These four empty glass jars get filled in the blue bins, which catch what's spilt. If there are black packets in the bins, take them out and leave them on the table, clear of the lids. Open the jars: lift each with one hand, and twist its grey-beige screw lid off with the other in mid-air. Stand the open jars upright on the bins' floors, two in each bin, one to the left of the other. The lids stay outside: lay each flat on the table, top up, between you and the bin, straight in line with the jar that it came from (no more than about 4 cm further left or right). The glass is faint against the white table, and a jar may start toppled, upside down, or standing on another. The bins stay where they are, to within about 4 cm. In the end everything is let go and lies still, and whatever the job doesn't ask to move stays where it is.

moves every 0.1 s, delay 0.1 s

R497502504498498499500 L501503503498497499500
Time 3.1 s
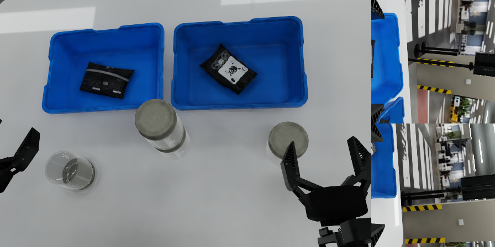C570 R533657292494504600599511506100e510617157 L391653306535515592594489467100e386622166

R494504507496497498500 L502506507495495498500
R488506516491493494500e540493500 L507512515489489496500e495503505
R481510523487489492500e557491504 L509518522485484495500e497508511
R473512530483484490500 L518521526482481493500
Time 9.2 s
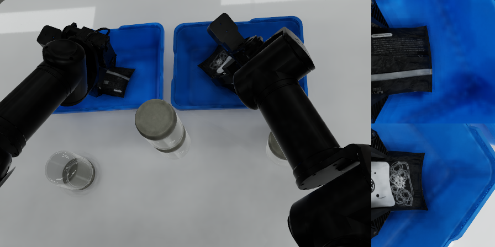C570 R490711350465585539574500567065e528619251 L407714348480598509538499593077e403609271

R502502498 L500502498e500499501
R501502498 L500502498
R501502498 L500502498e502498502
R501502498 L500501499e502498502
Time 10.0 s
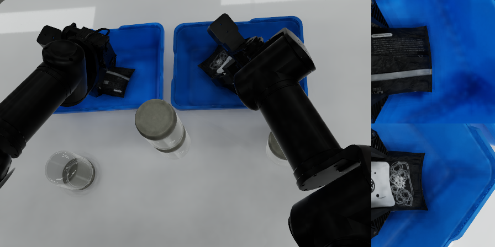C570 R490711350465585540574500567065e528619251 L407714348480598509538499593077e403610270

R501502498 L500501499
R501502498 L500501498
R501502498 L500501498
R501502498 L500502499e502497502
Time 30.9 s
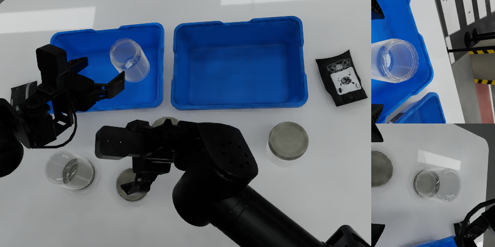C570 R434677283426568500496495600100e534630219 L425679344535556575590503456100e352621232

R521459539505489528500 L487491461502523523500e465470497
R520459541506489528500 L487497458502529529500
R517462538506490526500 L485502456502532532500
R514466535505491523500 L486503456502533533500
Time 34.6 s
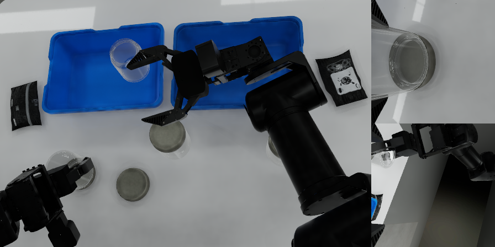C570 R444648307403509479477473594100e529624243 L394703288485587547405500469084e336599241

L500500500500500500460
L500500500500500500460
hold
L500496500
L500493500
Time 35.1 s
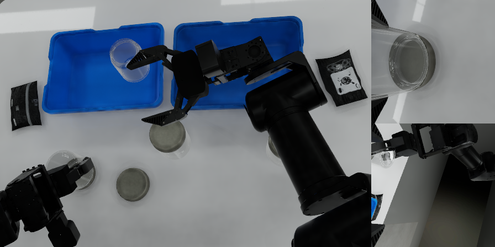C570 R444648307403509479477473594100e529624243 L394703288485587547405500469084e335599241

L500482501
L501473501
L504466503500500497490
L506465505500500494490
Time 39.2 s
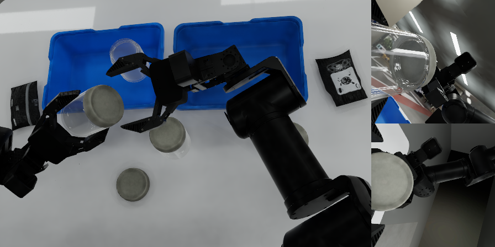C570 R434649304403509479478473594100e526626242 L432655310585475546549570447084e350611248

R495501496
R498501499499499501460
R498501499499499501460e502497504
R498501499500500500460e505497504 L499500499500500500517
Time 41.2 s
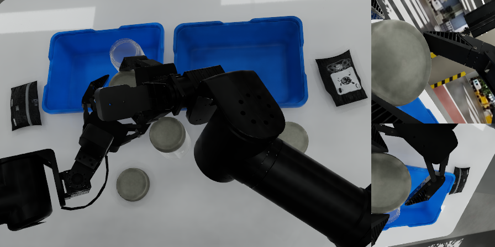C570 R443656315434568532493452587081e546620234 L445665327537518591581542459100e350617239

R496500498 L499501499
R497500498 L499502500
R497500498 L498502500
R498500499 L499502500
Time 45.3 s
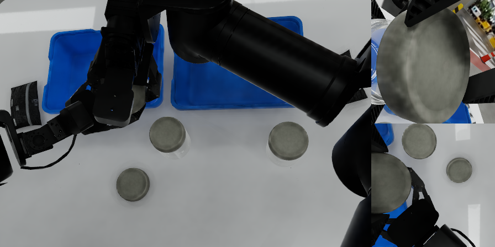C570 R445651309467594497406468514081e537597267 L447671326567541562540550423084e341603245

R487507485496511501490 L452509536489476490490
R476519478492519502490 L445509540486472488490
R463533466488525504490 L443507541486471487490
R457540462486530504490 L443506541487471487490e502508493
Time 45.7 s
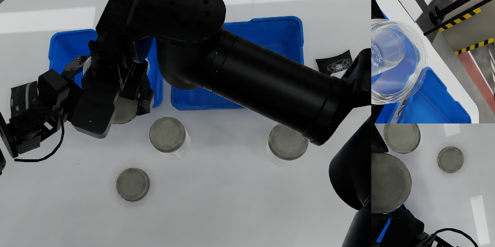C570 R439655304465594497412468536081e535603263 L427675341549545575573526437084e340605243

R453544457484532505490 L449512537488474489490e507511496
R452543458485532505490 L456517534489477490490
R453542459485532504490 L469528525492483493490
R453542458484532504490 L477535520494488495490
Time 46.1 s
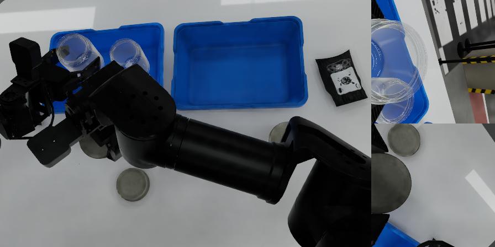C570 R424669292459591497437474574081e525618254 L409679354531551580592505461084e342607242

R455543460485532504490 L489544510496494497490
R457544461485531504490 L494546507
R464542467487526503490 L498540502
R472540473490521502490 L498532499
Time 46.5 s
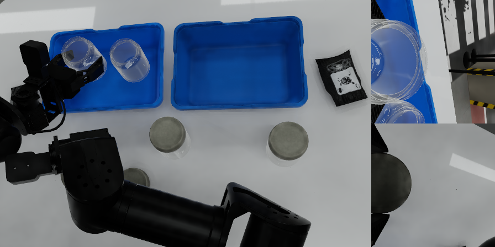C570 R404688276452588500484491598081e504631236 L404695360526553581596499470084e353615245

R483538484493514501490e484501492 L497518500
R489536489496508500490 L499512498e508507497
R497531500499504499490 L499506498e504505496
R500528502 L500503498
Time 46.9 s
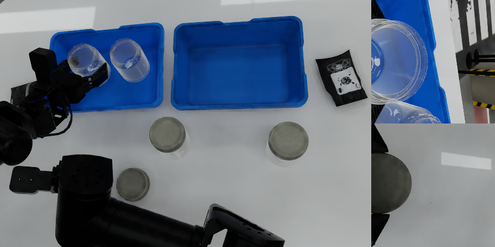C570 R397703270450587501503500600081e497633231 L404702360525553581596500471084e357619246

R501521503 L499502499500500500517
R501516502 L500502499500500500517
R499508501 L500502499499500500515
R499504501 L500503498499500500510
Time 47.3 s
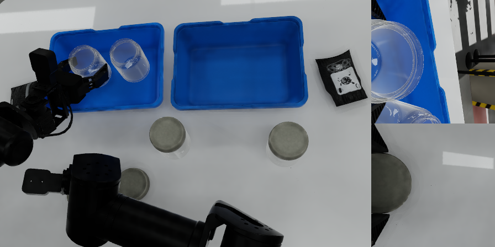C570 R398711270451587501503501600081e497632232 L404702361525553581596499471093e358619245

R498500502501499500520
R498500502501499500520
R498499502501499501518 L499502499
R499499501501500500510 L499502499
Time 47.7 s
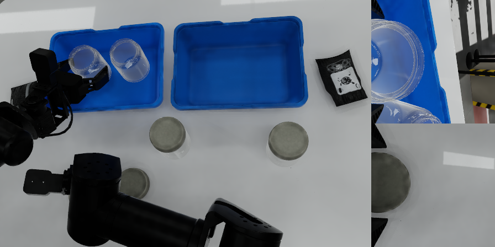C570 R398712270451587501502501600093e497632233 L404702361525553581596499471100e358619245

hold
hold
hold
hold
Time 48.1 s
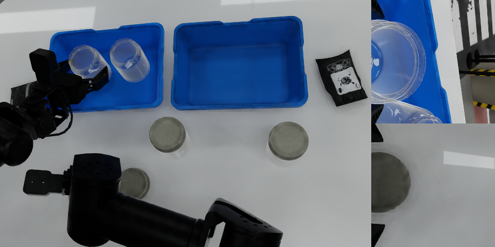C570 R398712270451587501503500600100e497632233 L404702360525553581596499471100e357619245

hold
R501492501 L499494496
R502484501 L498488492
R505467501 L495474484
R508454500 L494464478
R516451505502503504500 L494458475
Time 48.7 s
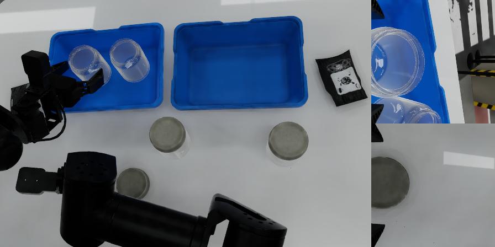C570 R399703270452588501503500600100e500632234 L401696355524554580596499471100e350615241

R526457508503507507500 L496457473
R545473512503513510500e552507473 L495460473
R553481515504516513500e560506454 L495462475
R564489517505519514500 L497471480
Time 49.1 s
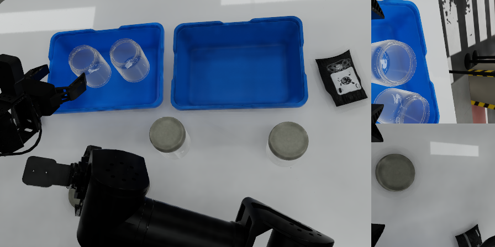C570 R412687275443581512515496599100e515633228 L398680345525554581596499471100e337605234

R565491516505520515500 L498477485e487486487
R570495516504521515500 L499487491e493494491
R571495518504521514500 L499492496
R572497518504521514500 L500496499
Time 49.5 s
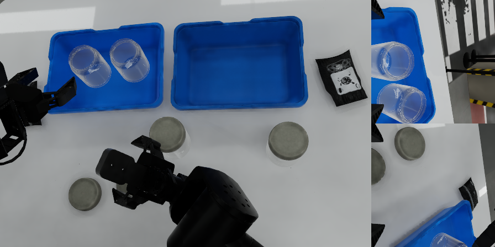C570 R436682283432565536542494590100e536630202 L397673339525554580596499471100e332600230

R571497518505520514500 L499498501
R561508515504517510500 L499498501
R549516513502514507500 L499498501
R526526509500509505500
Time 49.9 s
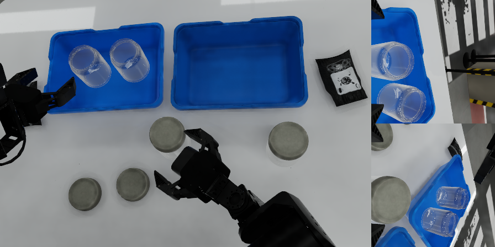C570 R458680290433550555562498578100e543623184 L397673339525554580596499471100e331599230

R512534507500505502500
R501531504
R499525503
R499514502
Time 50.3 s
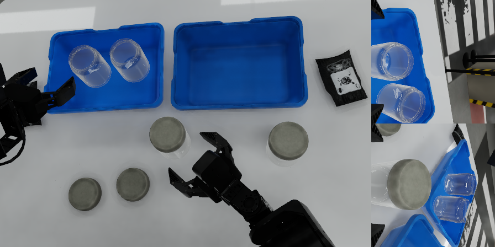C570 R464691293435546561569500573100e539624183 L397672339525554581596499471100e331599230

R500507501
hold
hold
hold
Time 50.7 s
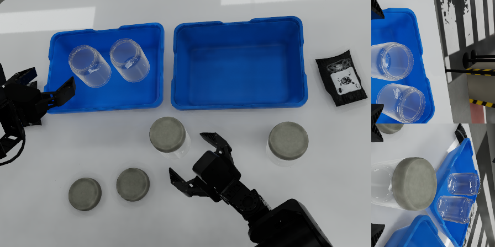C570 R464695294436546561569500572100e537626185 L397672339525554581596499471100e331599230

hold
R496504504
R492507508
R483512517
R476517523
R476516523
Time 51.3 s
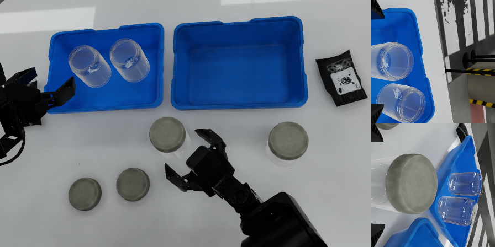C570 R459698298436546561569500572100e534629189 L397672339525554581596499471100e331599230

R481513519
R491508511499500500460
R496504505500500500460
R500502501500500500460
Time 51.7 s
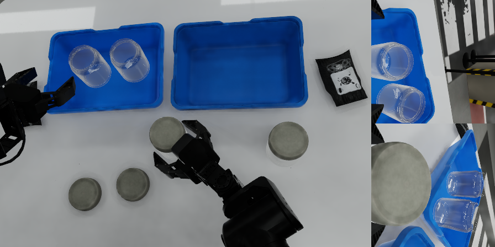C570 R453702304435546561569500573097e527633196 L397672339525554581596499471100e331599230

R499501500499500500460
R500501499499500500460
R500501499500500500460
hold
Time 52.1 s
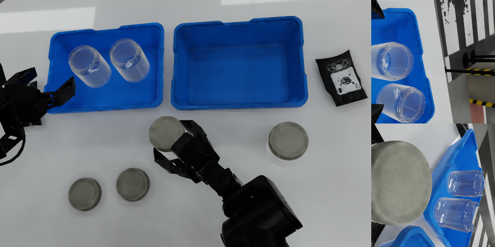C570 R453703305436546561569500572084e527633196 L397672339525554581596499471100e331599230

hold
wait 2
R500497499 L505499498501504503500
R500493499 L509497497503507505500
R500482500 L521492492507517509500
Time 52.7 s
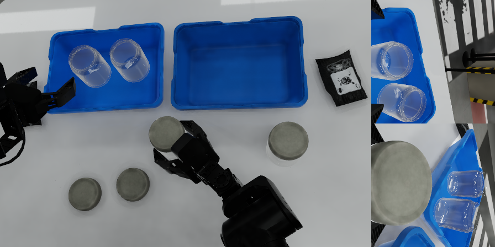C570 R452702304436547561569501572084e528633196 L398672339526553581595502468100e331599230

R500472502 L530490487509526513500
R502463506503498499490 L537488483511532517500
R503460507505497497490 L541485482513535519500
R507459514510494492490 L542484481514537520500
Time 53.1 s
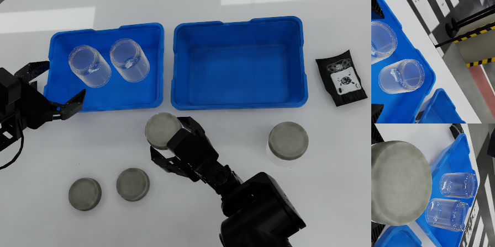C570 R453693305436547560568499574084e531631195 L411667334547549574572527436100e330596231

R509461518513491488490 L541484482514537520500
R513464526518488482490 L541485482514536520500
R514464531522486479490 L542484483514536519500
R513469529521486480490 L544483482514537519500e511507518
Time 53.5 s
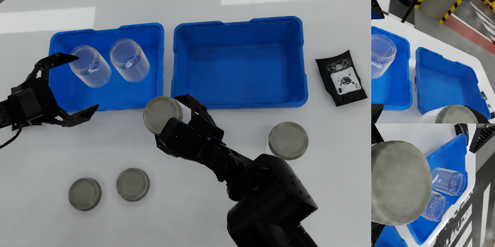C570 R458680312438549561554470579084e540628200 L428661326566554552518556419100e331594236

R511472526519487482490 L542482484514537519500e515509523
R509477521515489486490 L540482486514535519500
R507480518513491488490 L538482488514534518500
R505486513509494491490 L535486488512530516500
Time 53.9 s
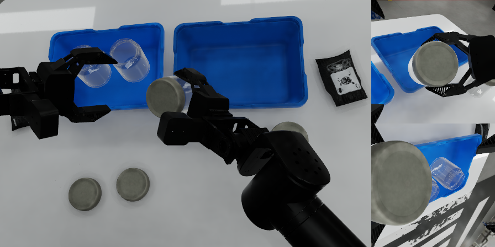C570 R462672320439549562533444576084e548624209 L443656319571564529467567434100e335596244

R503489509506495494490 L530488492511526514500
R501492505504497498490 L523491493508521511500
R501494504 L518492495507517509500
R501497503 L511496497505511506500
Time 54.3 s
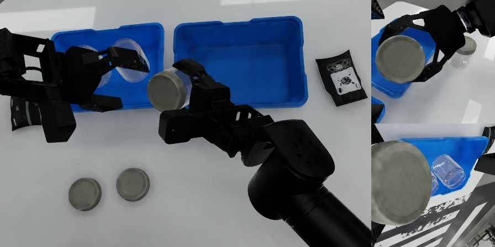C570 R464669323439549562522435573084e551622213 L456651313565575512433564464100e345596258

R501497503 L508497498503507504500
R501496503 L502500500501503503500
R500496503 Le503504500
R500497502 L499502501e501504498
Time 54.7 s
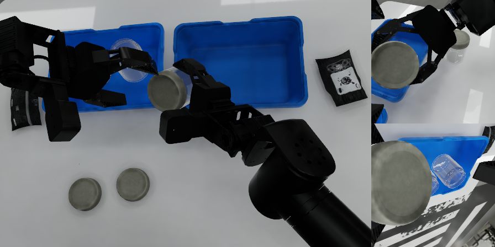C570 R464669324439549563522434572084e551622213 L460649312561579509425561475100e349595262

R500498501
hold
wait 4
L503504501
L506509502
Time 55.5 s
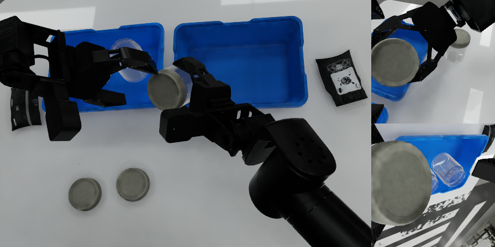C570 R464668324439548563522434572084e551622213 L460650312561579509425561475100e350596262

L513519502500499500500
L517526503499498500500
L515524501
L510517502
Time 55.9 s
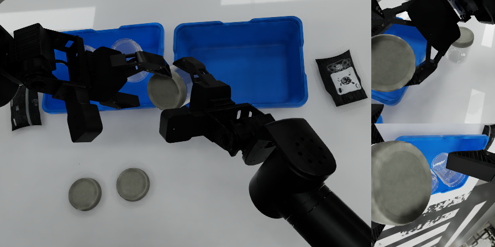C570 R464668324439548563522434572084e551622213 L465656314561579510425561474100e354599264

L505509502
L502504500
L500501500500500500460
L500501499500500500460
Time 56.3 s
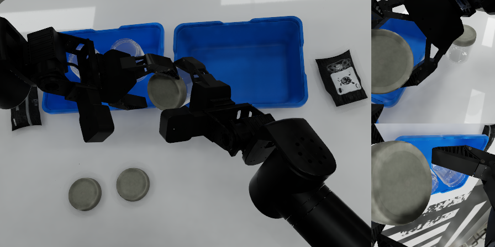C570 R464668324439548563522434572084e551622213 L467660315561579510425561473099e357601264

R500500500501502501490 L501501499498496496460
R500499501502504502490 L501500500495492493460
R500498502505508506490 L501499500489482487460
R501496503507512510490 L502497501486475481460
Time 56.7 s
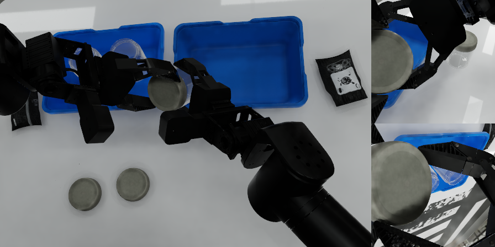C570 R464668325440545566526433569084e550623211 L468660315565575512433565464084e355603261

R500499500506514511490 L501499498484472478460
R502500500506514511490 L500499499483471478490e489525460
R503501500507514511490 L499499500483470478490e494525459
R505502501507515510490 L498499500483470477490
